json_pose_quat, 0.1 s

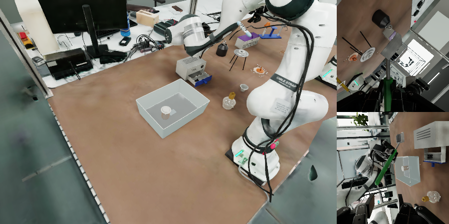R 479 57 394, 1 95 -32, -11 -32 -94, 45. L 566 252 302, 0 -98 -21, 65 -16 74, 16. Camera -57 1133 788, 48 -45 -76, -62 -78 7
{"right": {"position": [0.479, 0.057, 0.394], "rotation": [0.582, -0.811, 0.048, 0.027], "gripper": 0.045}, "left": {"position": [0.566, 0.252, 0.302], "rotation": [0.589, 0.730, 0.271, -0.216], "gripper": 0.016}}

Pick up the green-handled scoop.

{"right": {"gripper": 0.046}, "left": {"position": [0.565, 0.198, 0.324], "rotation": [0.675, 0.697, 0.160, -0.183], "gripper": 0.000}}
